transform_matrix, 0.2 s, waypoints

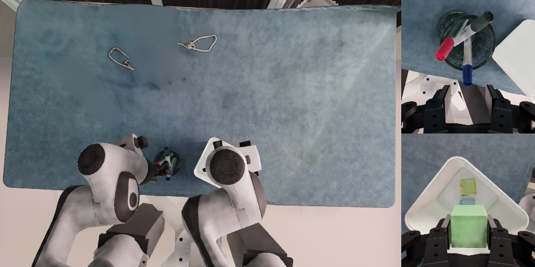R 356 -44 201, 1 -3 -100, -94 -35 1, 33. L 298 137 179, -11 -34 -93, 44 -86 26, 39. Camera 365 20 1170, 8 1 -100, 12 -99 0
right matrix: 0.351 -0.936 0.006 0.356 -0.936 -0.351 -0.034 -0.044 0.034 0.007 -0.999 0.201; gripper: 0.033
left matrix: 0.891 0.439 -0.113 0.298 0.380 -0.859 -0.342 0.137 -0.247 0.262 -0.933 0.179; gripper: 0.039

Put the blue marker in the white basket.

right matrix: 0.352 -0.936 0.009 0.358 -0.935 -0.352 -0.036 -0.042 0.037 0.004 -0.999 0.165; gripper: 0.000
left matrix: 0.891 0.440 -0.113 0.296 0.381 -0.859 -0.343 0.128 -0.248 0.262 -0.932 0.151; gripper: 0.040
